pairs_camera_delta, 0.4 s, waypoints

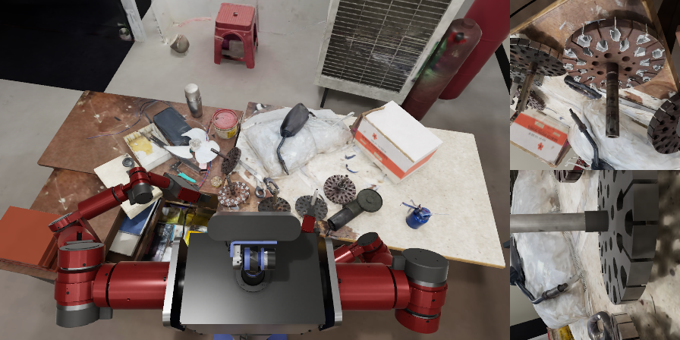R 220 203 1250, 29 -52 80, -12 81 57, 78. L -214 95 1206, 63 29 72, -62 -36 69, 77. Camera 1255, 1 -52 -85

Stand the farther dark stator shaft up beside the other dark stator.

R: position x=-2 y=+0 z=-26 rotation rx=+7.2 ry=-4.6 rz=-3.8 grip=+1 | L: rotation rx=+0.0 ry=+0.1 rz=+0.1 grip=+1
